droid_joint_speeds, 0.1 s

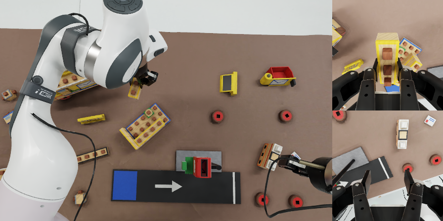R joints 13 -31 -4 -133 -2 102 35, 386 -344 290, 1 0 -100, -41 -91 0, 57. L joints -28 48 -3 -40 0 80 -11, 646 91 195, -16 4 -99, -28 -96 0, 32. Camera 450 10 878, 15 -2 -99, 0 -100 2

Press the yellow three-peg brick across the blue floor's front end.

[0.00, 0.00, 0.00, 0.00, 0.00, 0.00, 0.00, 0.34, -0.08, -0.23, 0.03, -0.38, -0.14, 0.23, -0.74, 1.00]
